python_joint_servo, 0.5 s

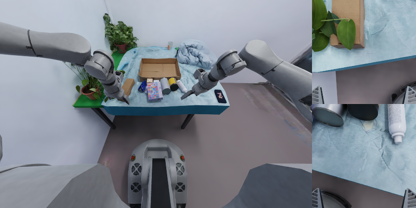R joints -6 -65 -43 -111 135 -71 -62, 497 -230 139, 28 14 -95, 33 -94 -4, 119. L joints -72 64 140 -128 -144 32 62, 442 274 153, 26 16 -95, -17 -96 -20, 119. Base. Head 0 54. Camera 51 26 647, 59 -1 -80, 0 -100 1
right.servo_j([-0.106, -1.140, -0.753, -1.930, 2.352, -1.231, -1.082])
right.gripper.move(0.119)
left.servo_j([-1.261, 1.113, 2.445, -2.238, -2.512, 0.552, 1.090])
left.gripper.move(0.119)
base.move(0.000, 0.000, 0.000)
head.move(0.000, 0.945)

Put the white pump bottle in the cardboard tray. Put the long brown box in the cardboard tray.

base.move(0.024, -0.001, 0.000)
